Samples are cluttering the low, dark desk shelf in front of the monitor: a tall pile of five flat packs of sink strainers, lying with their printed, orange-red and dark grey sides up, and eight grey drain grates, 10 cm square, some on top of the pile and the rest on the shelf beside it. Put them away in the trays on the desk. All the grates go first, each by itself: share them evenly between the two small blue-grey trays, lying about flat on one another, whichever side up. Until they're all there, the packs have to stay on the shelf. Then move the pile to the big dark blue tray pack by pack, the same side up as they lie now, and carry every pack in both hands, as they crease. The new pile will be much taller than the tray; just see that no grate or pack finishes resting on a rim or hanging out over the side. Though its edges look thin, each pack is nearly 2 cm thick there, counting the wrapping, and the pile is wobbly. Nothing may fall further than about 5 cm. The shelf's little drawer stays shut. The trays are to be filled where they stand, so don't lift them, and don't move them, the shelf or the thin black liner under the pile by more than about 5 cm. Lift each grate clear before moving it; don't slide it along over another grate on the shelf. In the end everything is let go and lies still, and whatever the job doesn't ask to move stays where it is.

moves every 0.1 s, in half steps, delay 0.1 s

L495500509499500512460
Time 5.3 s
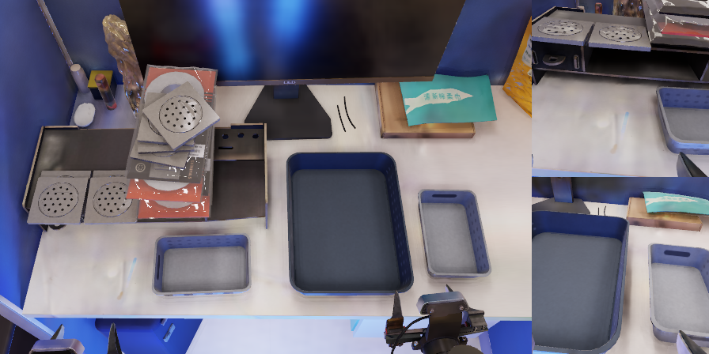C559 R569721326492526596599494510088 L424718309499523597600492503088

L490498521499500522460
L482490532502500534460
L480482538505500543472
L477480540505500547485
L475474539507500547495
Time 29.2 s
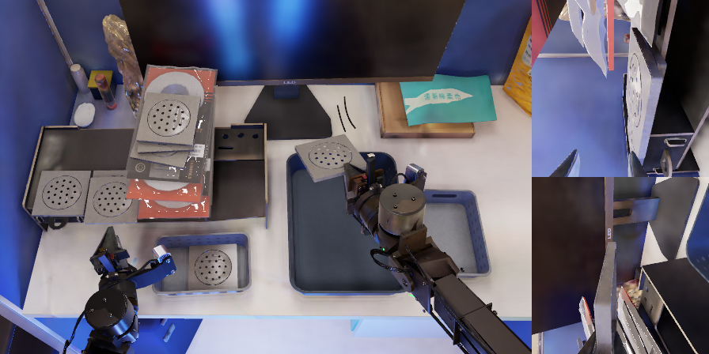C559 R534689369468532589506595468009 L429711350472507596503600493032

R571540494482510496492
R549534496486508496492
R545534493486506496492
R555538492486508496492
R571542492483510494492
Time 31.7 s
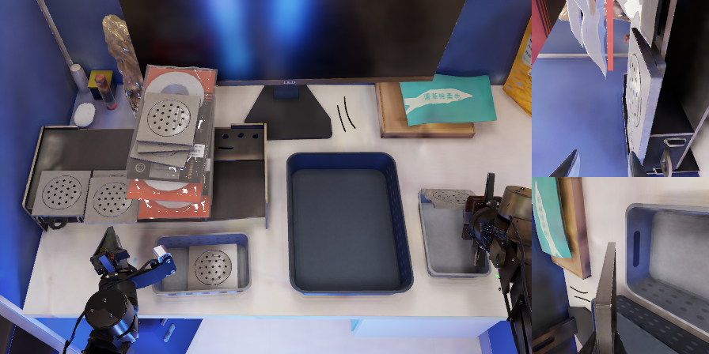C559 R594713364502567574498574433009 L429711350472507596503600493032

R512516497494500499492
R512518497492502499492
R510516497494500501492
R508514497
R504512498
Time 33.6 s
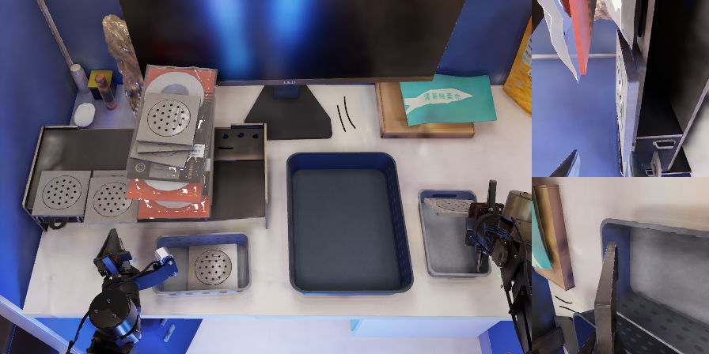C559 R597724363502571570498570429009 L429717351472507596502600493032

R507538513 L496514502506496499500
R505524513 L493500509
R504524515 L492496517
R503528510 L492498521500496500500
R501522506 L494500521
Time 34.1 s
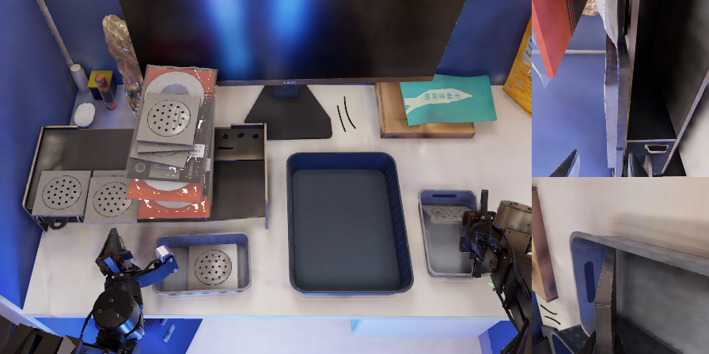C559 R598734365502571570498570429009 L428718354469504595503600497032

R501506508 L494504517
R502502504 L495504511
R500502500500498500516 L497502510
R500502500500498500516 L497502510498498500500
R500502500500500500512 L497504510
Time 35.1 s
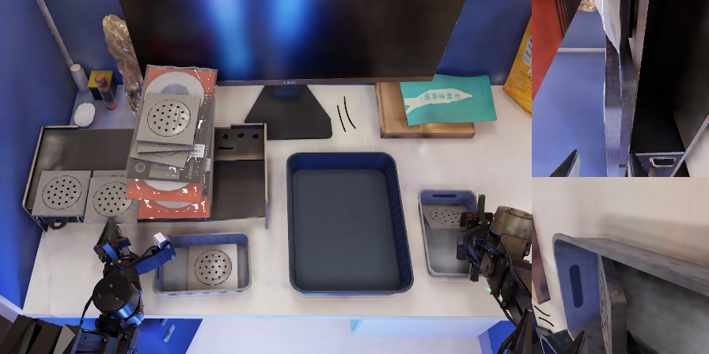C559 R598737364501571571499571429024 L426719359468505595503600496032

R502518484 L497502510500498500500
R500518486 L497504510
R498516484 L497502506
R500516480 L498498502
R501500478
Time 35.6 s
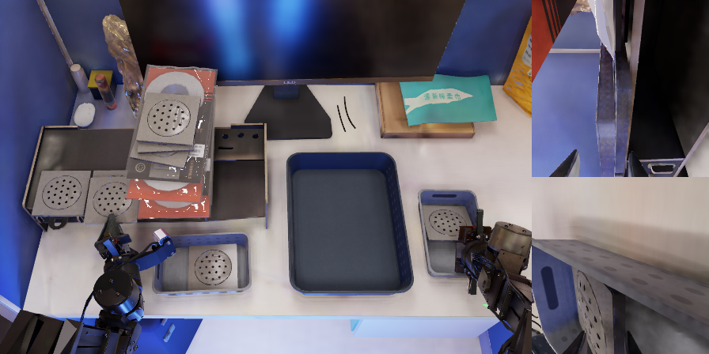C559 R598743359502571571498571429024 L425719360468505594503600496032

R501482478
R498464480 L498498502500498500468
R496462479 L498498502500498500468
R496466481 L498500500500498500483
R497480488 L500502500498500500492
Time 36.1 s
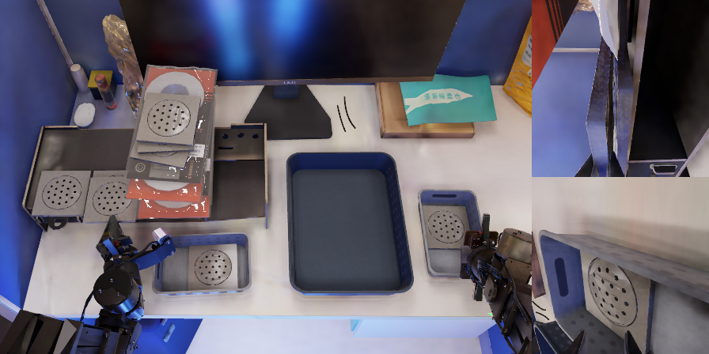C559 R598735355502569573499573431024 L425719361467504594503600496009

R497484490 L500502500498500500492
R497482492 L500502500498500500492
R499480494
R499484494
R499486494
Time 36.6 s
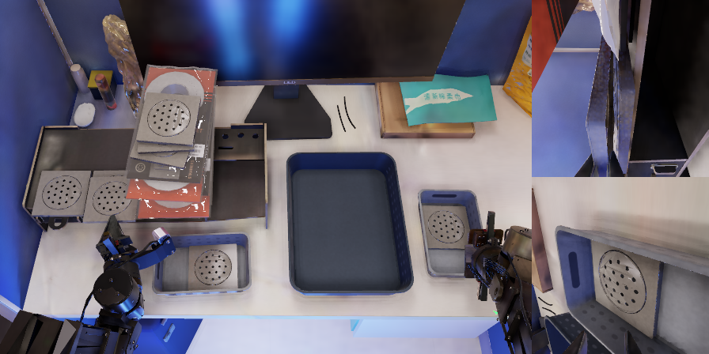C559 R598731354502569572499572431024 L425719361467505594503600496009

R498484496498500500500
R498484496
R501488494
R500496496
hold
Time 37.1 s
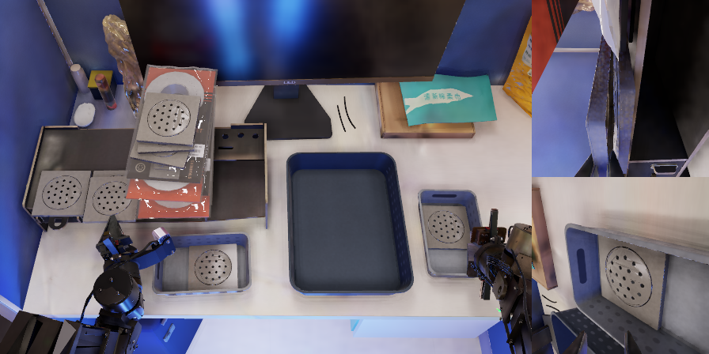C559 R598728353502569572499572431024 L425719361467505594503600496009

hold
hold
R473486507502492502500 L498492498504500500492
R446474516507484505500 L498482498508500503492
R456478515507486505500 L498482500508500503492
R454478515509486507500 L496472496510500503492
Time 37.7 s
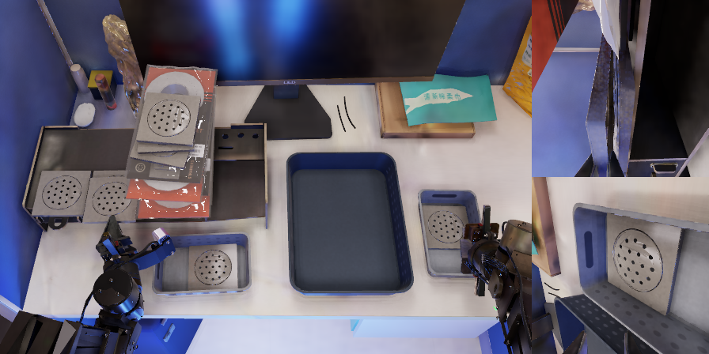C559 R592725355495568574503574432024 L425719360467504594502600496009

R443472520511484507500 L497460492512500503492
R429462526513478508500 L497450490514500502492
R456472519509486505500 L499458494512500501492
R456474517509488505500 L499466476510500501492
R443470520511484507500 L499466454508500503492
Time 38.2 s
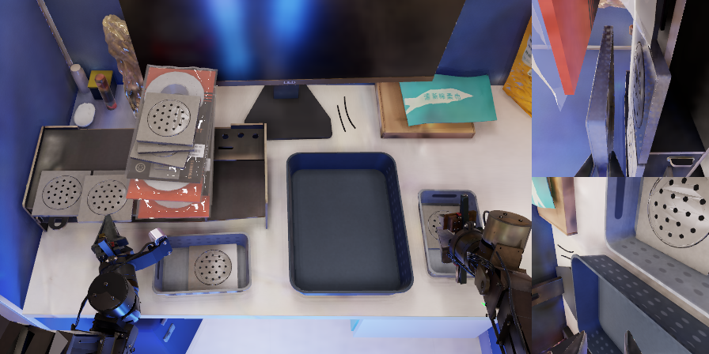C559 R580720359484562576508578438024 L424714357467502594501600498009

R431462526515478508500 L500458446508500501492
R456472517511486505500 L500464468508500501492
R456476517509486505500 L501472460508500501492
R445474520509484507500 L501476440506500501492
R431464524513480508500 L500470428508500501492
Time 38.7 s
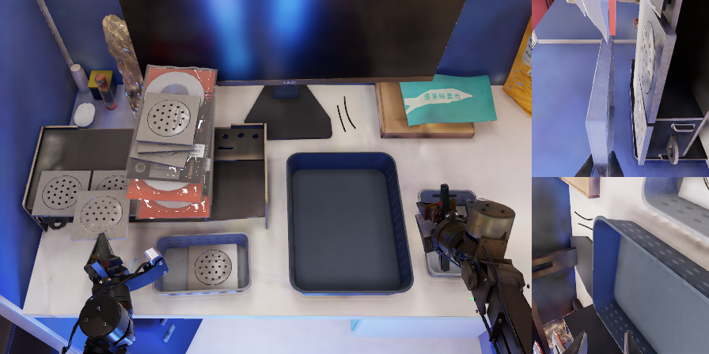C559 R567713363470555578513583446024 L424710345467501594501600499009

R454474517509486507500 L500474452508500501492
R454474517509486507500 L500476452506500501492
R443470520511482507500 L503476440
R429464524513478508500 L500474428
R452474517509484505500 L499480454
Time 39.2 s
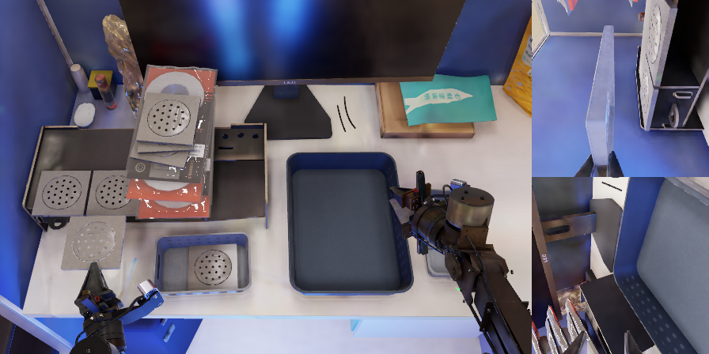C559 R554707368457547577516588455024 L425706329468500595501600501009

R454474515509484505500 L504486468502504504492
R443470520511482507500 L510486467499510506492
R429462522515478508500 L515486461497512506492
R452472515509486505500 L511492477498510504492
R454472515509486505500 L513498491495514507492
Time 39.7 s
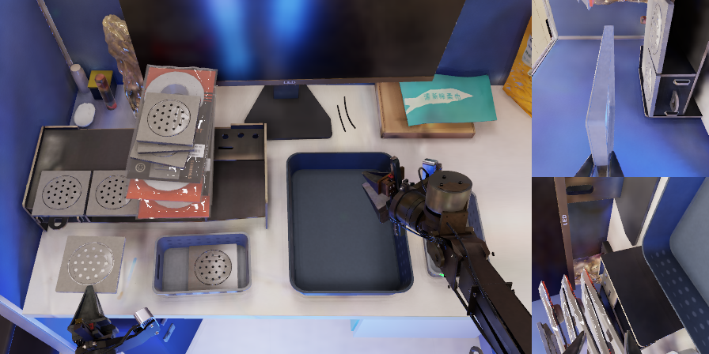C559 R542701372445539574518592465024 L426705321472501596499600499009

R444470518511482507500 L521496494495520509492
R429464520513476510500 L529492495495526509492
R452472513509484507500 L520492498497518508492
R454472513509484505500 L520490500497518508492
R444468518511482505500 L522486499497522508492
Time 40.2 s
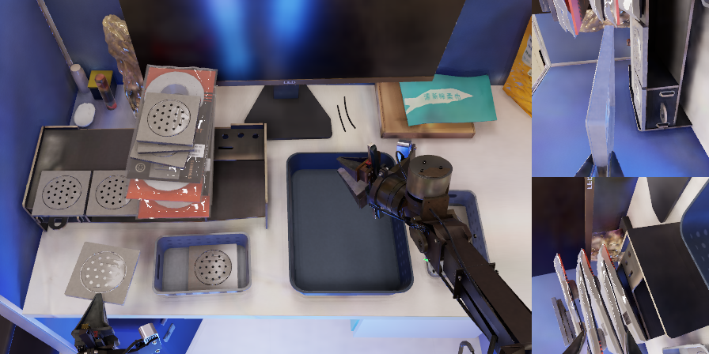C559 R530695376435532569518595473024 L429708319485508599492599491009

R429462520513478508500 L529484497497526510492
R452474511509484505500 L522486499499518506492
R454474511509484505500 L520486498499518506492
R444468516511480505500 L522482499499522508492
R429462518515476508500 L529482497497526510492
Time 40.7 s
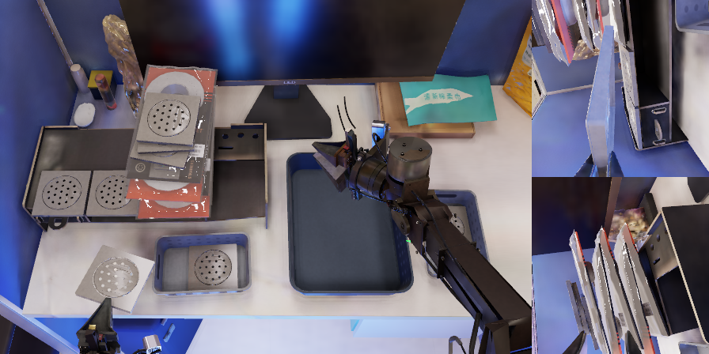C559 R517689381424524561517597483024 L434708318500514599485598486009

R453474509511484505500 L522482499499520508492
R455474509511484505500 L520482498501520506492
R444468516513482506500 L522482499501522508492
R429462518515478506500 L529482497499526510492
R453474509509484505500 L522480499501520506492
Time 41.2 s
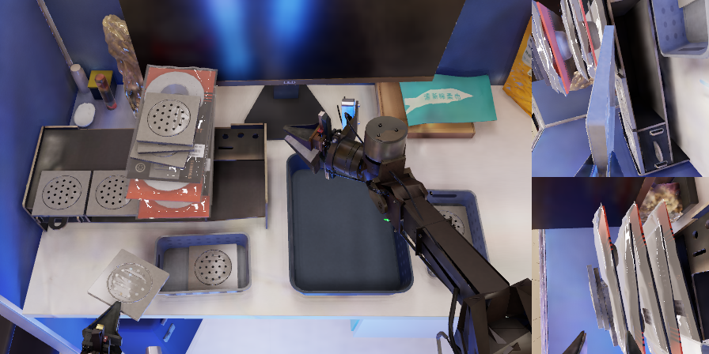C559 R503683385415515551515599495024 L438710317515523596477595481009

R457474507509484505500 L522480499501520506492
R446468514511480505500 L524482499501522508492
R432462516513476506500 L529482497499526510492
R453478505508484503500 L520480498501520506492
R455480505508484503500 L525482497501524508492
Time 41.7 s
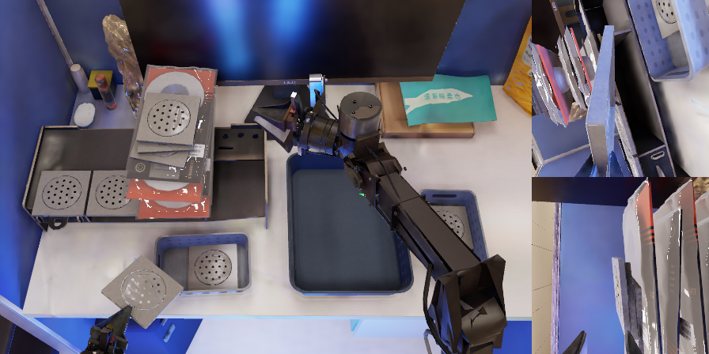C559 R492676389409508540511599504024 L443711315527530591469593479009

R446472514511482505500 L533484496497532512492
R457480507507484505500 L529482497499526510492
R480496498502492502500 L530486505499530510492
R496498498 L533490514496534514492
L540494533494542513492
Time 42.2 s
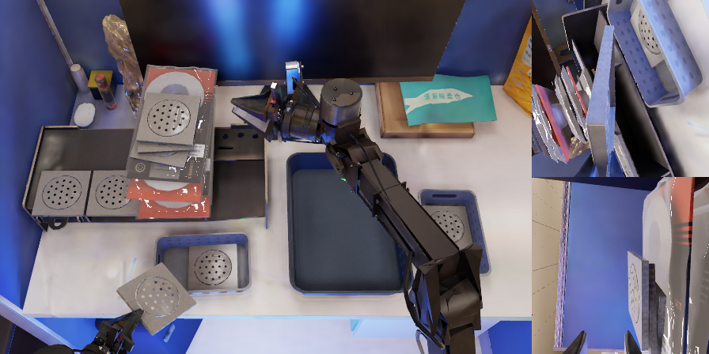C559 R484673391406504533508599509024 L449713316544544578456587476009

L542496551494544513492
L541496565496542514492
L542494569501542512492
L529490546505530509492
L529494544501530508492
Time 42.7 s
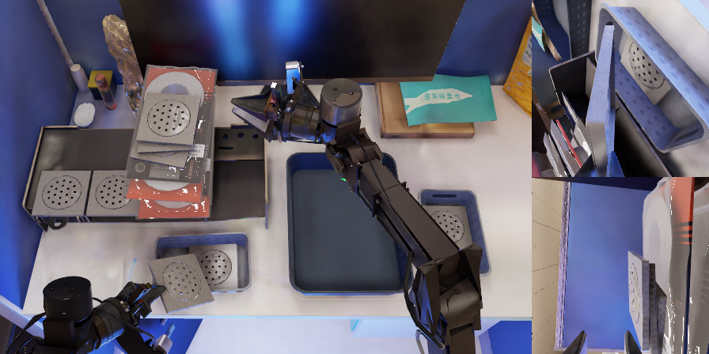C559 R484673391406504533508599509024 L456716329557556560442579481009

L534498552497536508492
L529498542499528506492
L527498531500526504492
L528494535500528504492
L526496537500526504492
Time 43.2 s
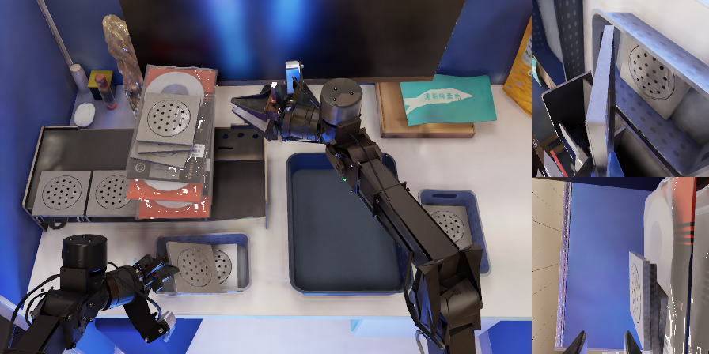C559 R484673391406504533507599509024 L460719338562564546434574486009

L525496527500524502492
L522494521500520500492
L520492516502518500492
L518492516502514498492
L517492514502514498492
